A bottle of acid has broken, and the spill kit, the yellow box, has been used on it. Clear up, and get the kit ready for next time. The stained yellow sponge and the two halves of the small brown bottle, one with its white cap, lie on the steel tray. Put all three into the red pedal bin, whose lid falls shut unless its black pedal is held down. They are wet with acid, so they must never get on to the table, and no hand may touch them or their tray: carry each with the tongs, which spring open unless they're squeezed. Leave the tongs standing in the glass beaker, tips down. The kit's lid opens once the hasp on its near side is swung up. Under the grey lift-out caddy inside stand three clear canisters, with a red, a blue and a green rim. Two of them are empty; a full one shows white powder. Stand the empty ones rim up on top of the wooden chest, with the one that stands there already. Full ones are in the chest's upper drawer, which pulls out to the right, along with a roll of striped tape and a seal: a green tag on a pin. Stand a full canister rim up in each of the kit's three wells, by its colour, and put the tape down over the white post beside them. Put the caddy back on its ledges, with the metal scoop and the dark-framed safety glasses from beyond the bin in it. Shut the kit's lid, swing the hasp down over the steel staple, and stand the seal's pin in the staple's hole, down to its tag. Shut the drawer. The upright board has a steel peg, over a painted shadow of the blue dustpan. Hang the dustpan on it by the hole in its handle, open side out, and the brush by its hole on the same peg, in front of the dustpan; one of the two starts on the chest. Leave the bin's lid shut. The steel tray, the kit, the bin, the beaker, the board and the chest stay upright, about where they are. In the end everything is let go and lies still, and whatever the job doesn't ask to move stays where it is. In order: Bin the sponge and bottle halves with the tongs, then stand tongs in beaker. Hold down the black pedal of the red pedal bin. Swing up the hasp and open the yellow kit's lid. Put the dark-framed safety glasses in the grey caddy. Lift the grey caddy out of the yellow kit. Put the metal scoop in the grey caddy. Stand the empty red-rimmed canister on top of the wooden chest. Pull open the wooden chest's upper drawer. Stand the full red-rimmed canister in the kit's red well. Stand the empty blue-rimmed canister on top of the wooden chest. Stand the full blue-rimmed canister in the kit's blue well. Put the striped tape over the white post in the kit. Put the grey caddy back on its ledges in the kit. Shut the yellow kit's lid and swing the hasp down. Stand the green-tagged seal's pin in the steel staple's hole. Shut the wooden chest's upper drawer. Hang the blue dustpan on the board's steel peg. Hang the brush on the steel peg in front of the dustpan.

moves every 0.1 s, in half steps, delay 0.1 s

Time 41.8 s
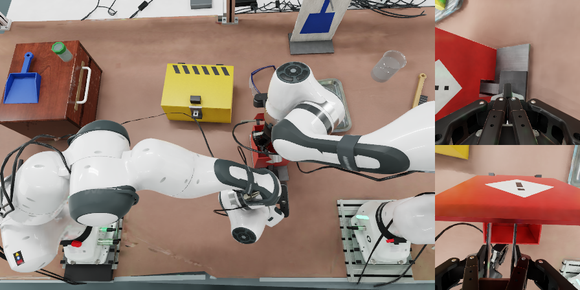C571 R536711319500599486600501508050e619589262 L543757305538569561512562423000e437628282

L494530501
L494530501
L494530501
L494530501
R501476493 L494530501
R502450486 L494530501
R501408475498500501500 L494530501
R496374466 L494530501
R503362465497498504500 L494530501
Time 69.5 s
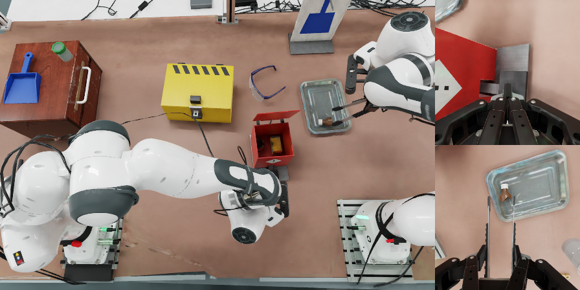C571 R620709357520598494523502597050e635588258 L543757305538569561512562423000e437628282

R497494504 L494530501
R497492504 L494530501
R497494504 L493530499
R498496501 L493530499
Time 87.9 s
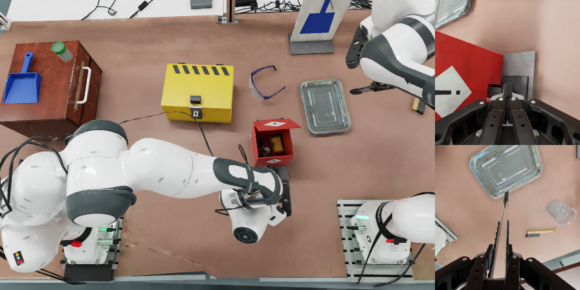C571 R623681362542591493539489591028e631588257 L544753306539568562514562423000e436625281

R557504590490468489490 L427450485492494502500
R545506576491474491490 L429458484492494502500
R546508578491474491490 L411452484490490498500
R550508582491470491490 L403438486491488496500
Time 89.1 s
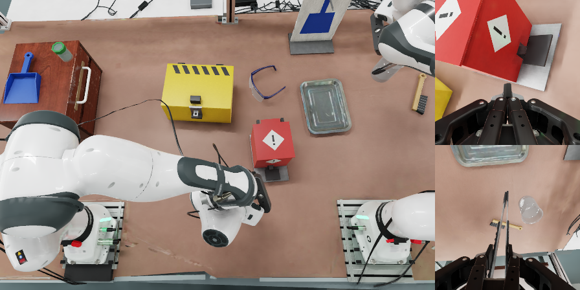C571 R647681388552585506501492600028e632589271 L521739305536569563535553422001e419607277

R560516593492474488490 L413456528495472485540
R549516579493480490490 L426462522496478488540
R551522579493482490490 L424460527496476488540
R552524586495484489490 L421458531497472486540
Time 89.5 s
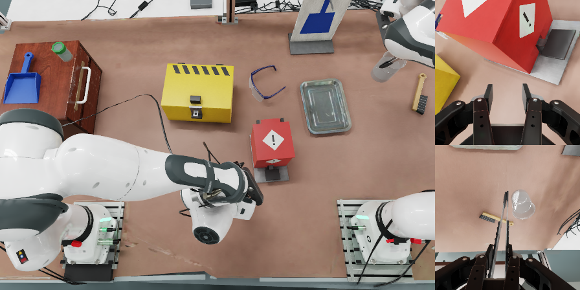C571 R654682396554584510492493599028e632589276 L514737308534568565546548426049e415604276

R555524587495484489490 L419456534496470484532
R559528589494488488490 L406454545497464481519
R559532589495492487490 L396450552496460479506
R541528573495494489490 L411454541496468484500
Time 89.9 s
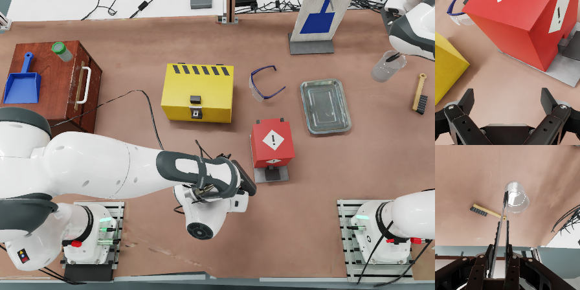C571 R663684406558581513486494599028e632591283 L506735314529567568563540434088e411601276

R534528568495494491490 L406452541498466483500
R532526564495494491490 L403452542496462479500
R524520553496494493490 L417458531496470484500
R525520550496496493490 L411456536496466484500
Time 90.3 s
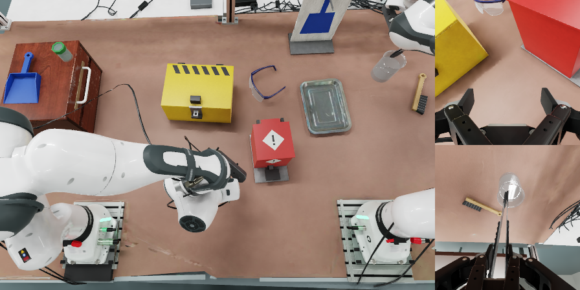C571 R667686412560579513486494599028e633592289 L499733320525566571576532443088e407598275

R526522547496496493490 L404454540495462480500
R522520543497496495490 L417458531496470484500
R521520541497496495490 L410458534495468482500
R521520541497496495490 L404456537496464479500
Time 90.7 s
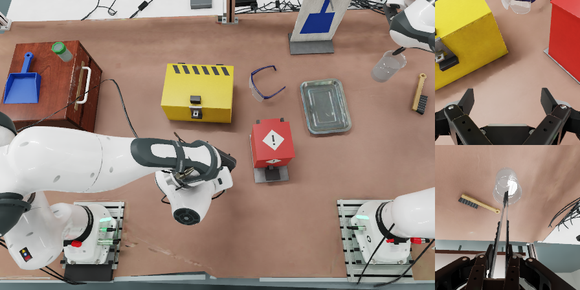C571 R670687415561578513486494599028e633594293 L489730327519565573587523457088e402596274

R516518537496496496490 L417462526496470484500
R515520535496496496490 L411460532495468482500
R514520536496496496490 L405458534494464479500
R512518532496496496490 L419462525495470482500
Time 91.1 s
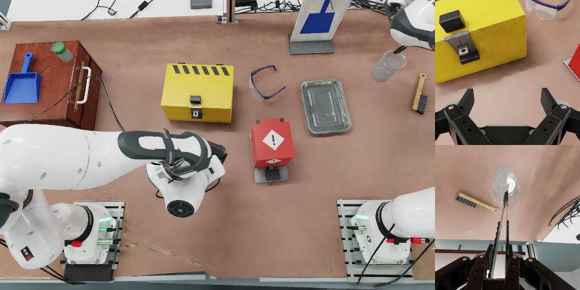C571 R671687417561578513486494599028e633594295 L482728332514565575594515470088e398594273

R511516530496496496490 L418472537496470484500
R509516527496496496490 L419482548495470482500
R510516524496496496490 L432486534495476487500
R509516522496496496490 L443500542495482491500
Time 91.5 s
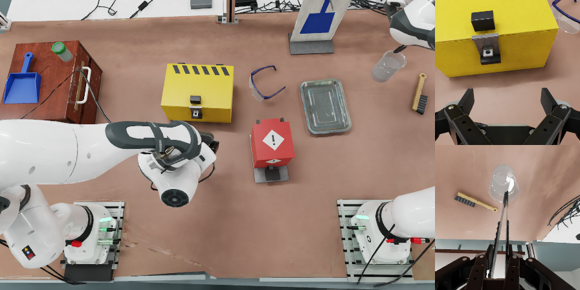C571 R671688418562578513486494599028e633595296 L473727340507566575599504486088e395593273

R509516522496496496490 L455508545498488492500
R506514521496496497490 L466508535499492494500
R504510516 L476520532
R501504511 L483526529
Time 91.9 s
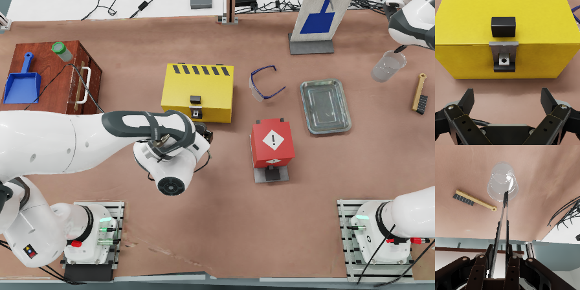C571 R673690420563577513484496599028e633596298 L468728347505566575600501492088e395593275

L492522524
R497496499 L497522524
R497496495 L501518524
R497496495 L500514522
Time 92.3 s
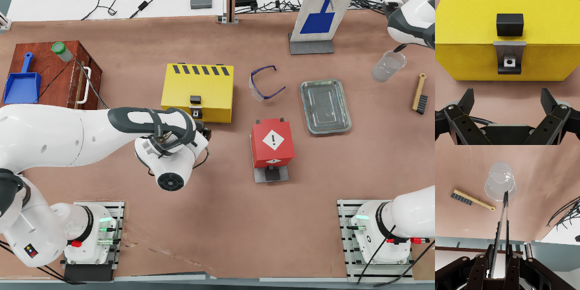C571 R673690421563577513484497599028e633597300 L468731350505566575600501493088e396595278

R499498494 L501512520
R499498494 L500510518
R499498494 L499508516
R499498494 L498506514
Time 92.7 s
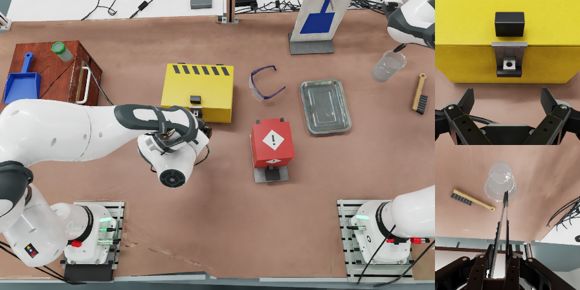C571 R673690421563577513484497599028e633597300 L468734352505566575600501493088e399596281

R499498494 L498506514
R499498494 L499504512
R499498494 L497500508
R499498494 L498498505
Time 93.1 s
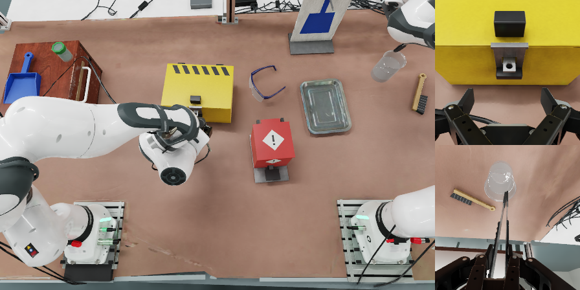C571 R673690421563577513484496599028e633597300 L468735354505566575600501493088e400597282

R499500494 L497496504
R499502494 L497494504
R499502494 L496494502
L496494502
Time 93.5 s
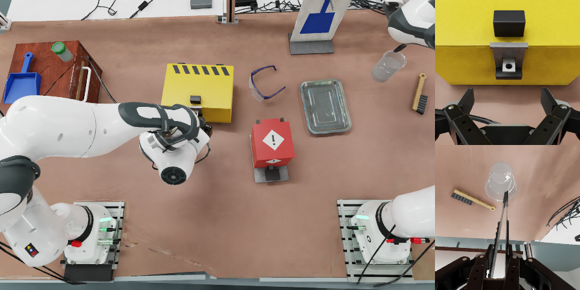C571 R673689421563577513484497599028e633596299 L468735354505567574600501492088e400597282

L498494501
L499494498
L501494497
L501492497
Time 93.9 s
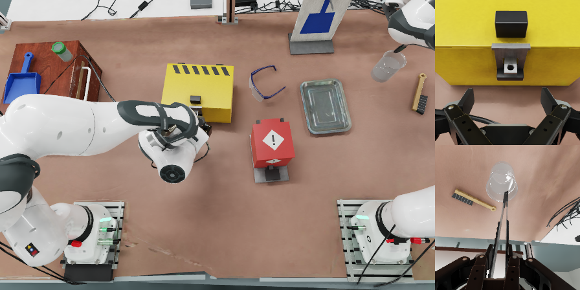C571 R672690420563577513484497599028e633596299 L468736355505567574600501492088e400597283

L499492498
L497492499
L497494499
L497494499
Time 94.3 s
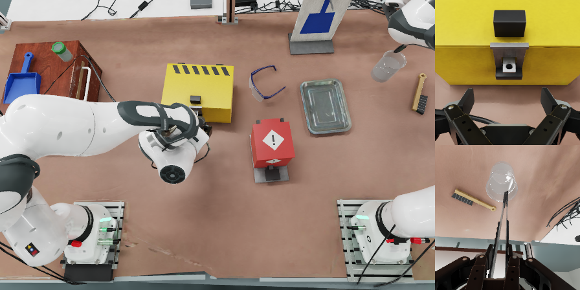C571 R672690420563577513484497599028e633596299 L468735354506567574600500492088e399597283

L497494499
L496494500
L496496500
L495498498
L495500498
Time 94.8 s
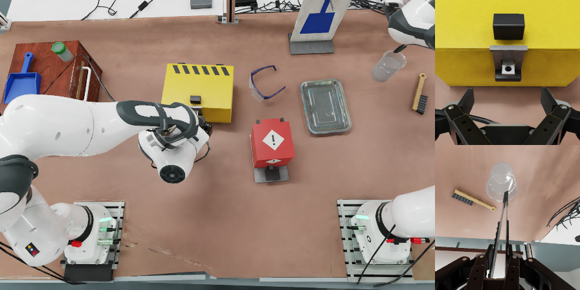C571 R672690420563577513484497599028e633596299 L468735355506567574600500492088e399597282

L494502496
L495502498
L495502498
hold
hold
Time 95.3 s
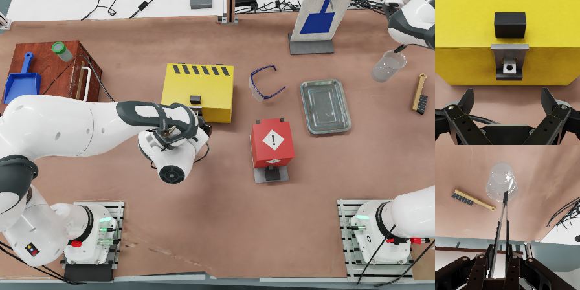C571 R672690420563577513484497599028e633596299 L468735354506567574600500492088e399597282

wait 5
R499526498
R499554494
R498582492
R499602494
R499592498
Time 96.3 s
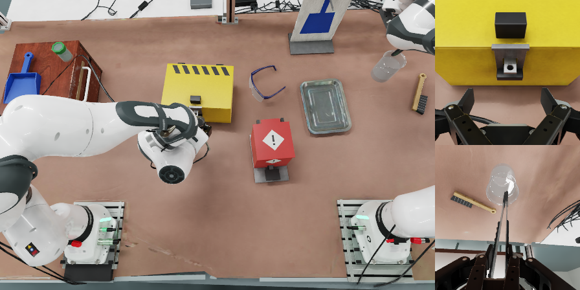C571 R672697419563577514483496598028e633597300 L468735354506567574600501492088e399597282

R501592502
R503588505499502498490
R503582505
R503578505
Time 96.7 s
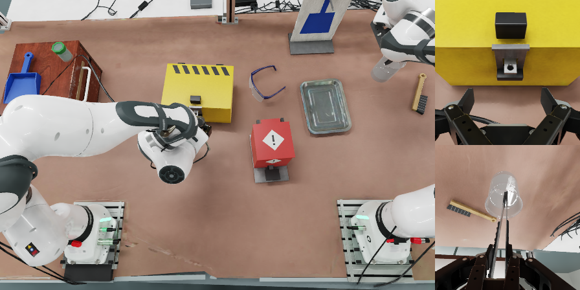C571 R672709418563577513483496599028e633600305 L468735354506567574600501492088e399597282

R500566504501500497490
R502556504
R502544504
R501536502
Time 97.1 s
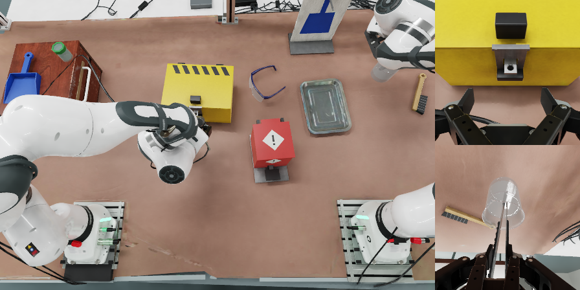C571 R672718419563576514483496598028e633602309 L468735354506567574600501492088e399597282

R502530504 L503510510500500500478
R502526504 L505520520500500500478
R502522504 L508528529500498500479
R502516504 L510540538
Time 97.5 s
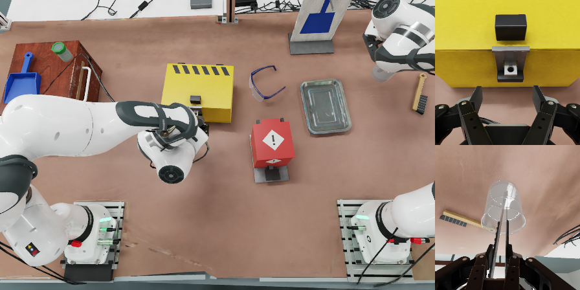C571 R672721419563576514483496598028e633603310 L467735356506566575600501491066e399597283

R502512504 L514546538
R502510504 L521552537
R502510504499502498522 L523550533
R502510504499502498522 L524548530496498496500
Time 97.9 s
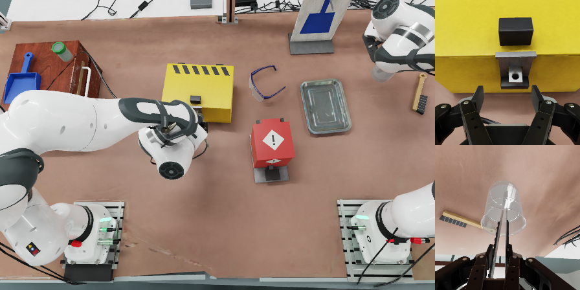C571 R672721419563576514483496598028e633603311 L466737359505566575600503491066e400598285

R500510504499502498522 L524544526496498496500
R498506505501502497513 L523540524496498496500
R498502505501500497532 L522534518496498496500
R498500505499500498530 L520532512496498496500
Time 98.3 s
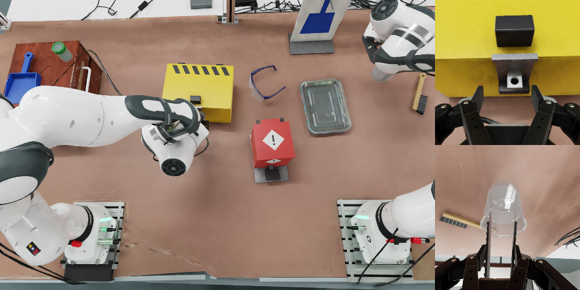C571 R672722418563576514484496599051e633604311 L467739362505566575600503491066e402600288

R498500505499500498529 L520528508496496496500
R502500504500502500517 L519528506496496496500
R503500501500502500505 L519526506497496495500
L517528507496496496500
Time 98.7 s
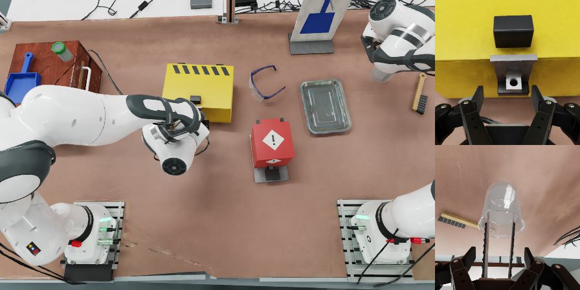C571 R671722419564576514483496598081e633604312 L467740362505565575600503491066e403601288

R503498496 L516526505496498496500
R500498496 L513522504
L510512502
L504504500
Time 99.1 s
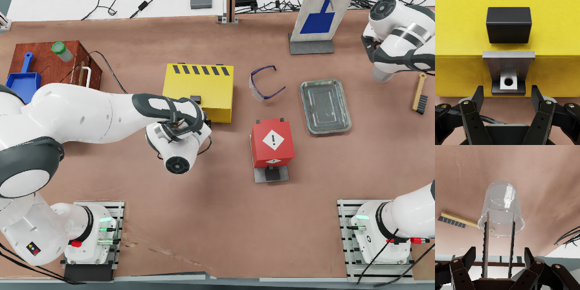C571 R672722419564576514484496599081e633604312 L469744363505567574600501492066e405603291

L502496499
L499492498
L496490497
L496490497
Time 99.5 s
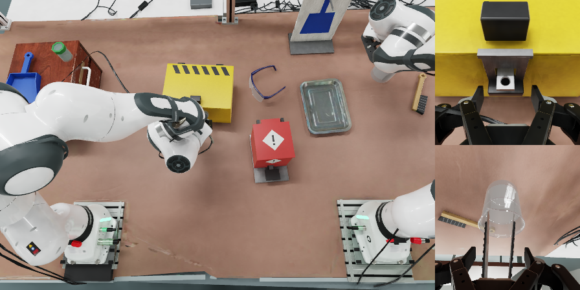C571 R672722419564576514484496599081e632604312 L470744364506567574600500492066e406603292

R477482494 L496490497
R456466489 L496490497
R434448484 L496490497502500499460
R420434480 L496490497502500499460
R416428475 L496492497502500499460
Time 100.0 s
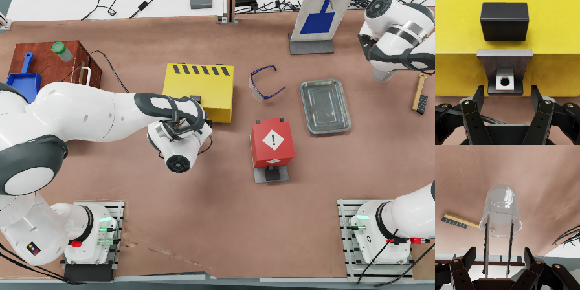C571 R665718419564575513484496599081e631603310 L470744364506567574600500492047e406603291

R438444475 L496494496501500502460
R439452473500504504500 L498494496501500502460
R437460469501508506500 L498494496501500502460
R427460465502512508500 L498494496501500502460
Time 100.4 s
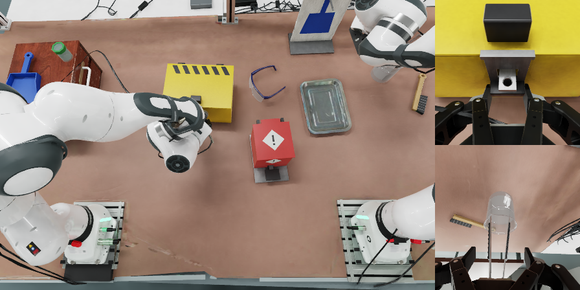C571 R654710417564576513486495599081e628600305 L470744364506567574600500492045e406603291

R439464473501510506500 L498494496
R431470474505516511462 L498494496
R425478475507524514462 L498496496
R430484477508526516463 L498496496
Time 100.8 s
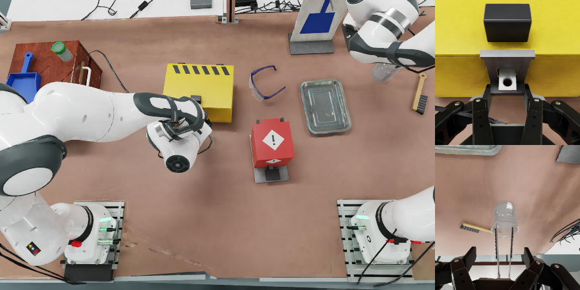C571 R643706413561579509495493600063e626599303 L470743364506567574600500492045e405603291

R423488476509530518479 L498498496
R418490474510532520494 L496500497
R428490478508528516500
R425490480510530515500 L496502497
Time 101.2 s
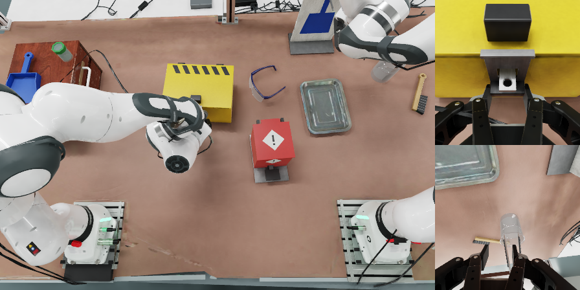C571 R631706410555584504511489599042e624599302 L470743363506567574600500492045e405602291

R419490478511534517500 L496502497
R430492482508530516500 L497504499
R426492482509532518500 L497504499
R421494482510534520500 L497504499
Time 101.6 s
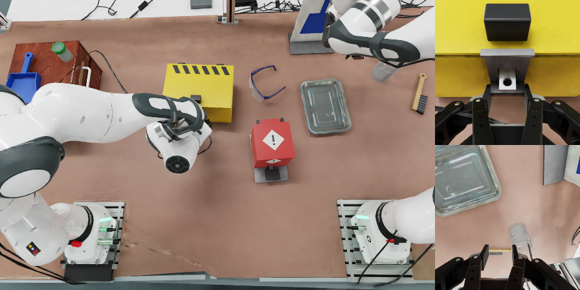C571 R620705406548588499528486595042e623599302 L470743363506567574600500492045e405602290

R429494484509530518500 L497504499
R423496485509530518500 L498504501
R418500483507532519500 L498504501
R421500486506530517500 L498504501
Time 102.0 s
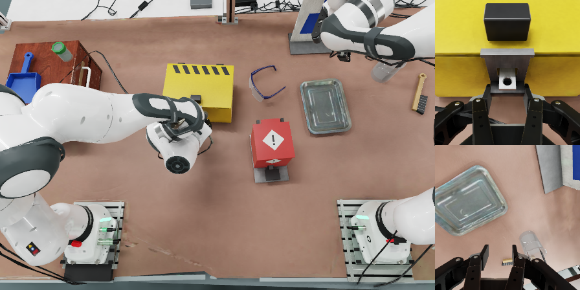C571 R608705403539592496544485588042e621599301 L470743363506567574600501492045e405602290

R418504488506530517500 L498504501
R413510492505530520500 L498504501
R411514496505532520500 L498504501
R407522502504530521500 L498504501
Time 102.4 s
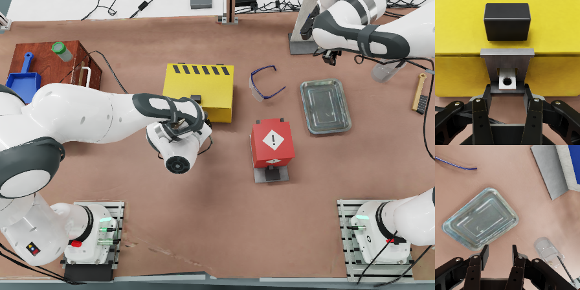C571 R597706400531595494557487581042e620599301 L470743363506567574600501492045e405602290

R404528506505530522500 L498504501
R402532509505528522500 L498504501
R426526513505522518500 L498504501
R425528516503520519500 L498504501
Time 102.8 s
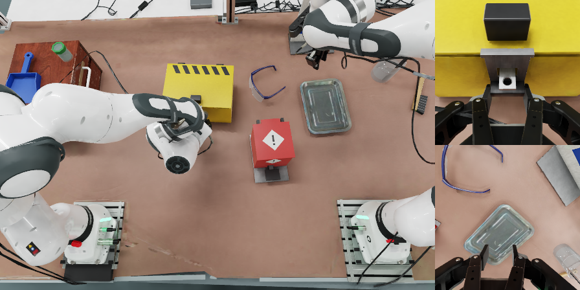C571 R583709398520598491569492571042e618600303 L470743363505567574600501492045e405602290

R420530518503520519500 L498504501
R409534519502522521500 L498504501
R424530518502518517500
R420532520500518518500
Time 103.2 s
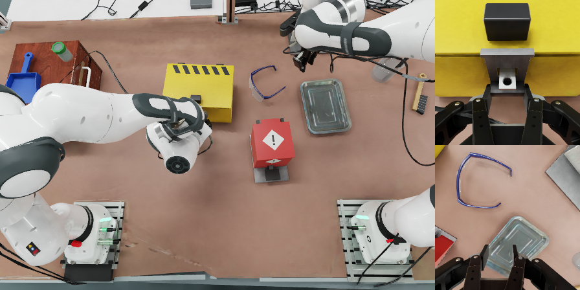C571 R572712398511599490577498564042e616602306 L470743363505567574600501492045e405602290

R417536522501520520500
R408538522500522522500
R426534522502518517500
R424536523500516518500
